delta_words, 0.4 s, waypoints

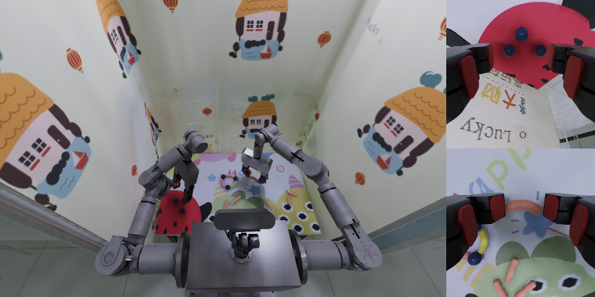R 209 1099 672, 7 99 12, 84 0 -55, 47. L -260 1043 522, -24 95 -19, 57 -2 -82, 106. Camera 1162, 0 76 65, 100 0 0

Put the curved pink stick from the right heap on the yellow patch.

R up 7 away 1 tipaway 0 close 10 L right 0 close 1
